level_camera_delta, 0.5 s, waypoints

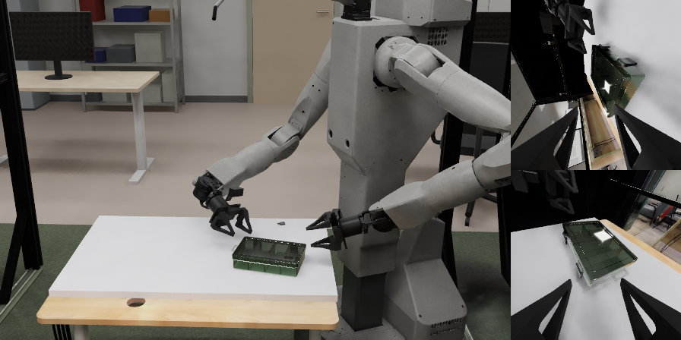R -46 822 1689, 59 40 -70, -69 -19 -69, 75. L 167 787 1585, -96 28 -1, 28 96 0, 56. Camera 881, 0 34 94, 100 0 0

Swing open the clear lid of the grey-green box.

R503523500500502500501 L493522504501500501501
